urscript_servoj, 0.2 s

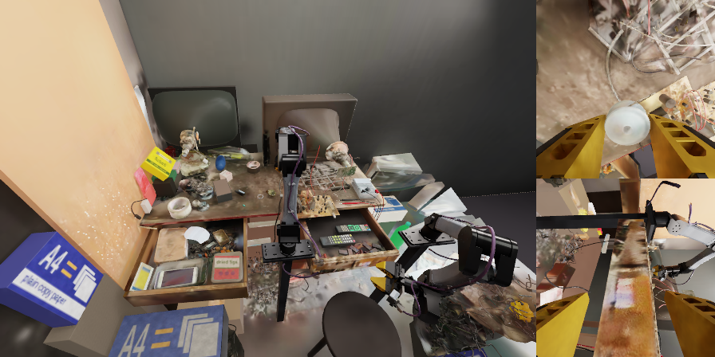R joints 146 145 40 15 85 0, -98 -47 -77, 55 83 -9, 5 8 100, 93. L joints -6 109 92 -65 5 25, 390 257 113, 14 -10 -99, -52 -85 1, 47. Camera -441 440 729, 78 -9 -62, -11 -99 0
servoj([2.5548, 2.5271, 0.6909, 0.2551, 1.4754, 0.0049]) # right
rq_move(0) # right
servoj([-0.1060, 1.9032, 1.6107, -1.1287, 0.0808, 0.4434]) # left
rq_move(126) # left

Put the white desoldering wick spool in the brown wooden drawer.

servoj([-0.1077, 1.8986, 1.6107, -1.1232, 0.0805, 0.4412]) # left
rq_move(168) # left
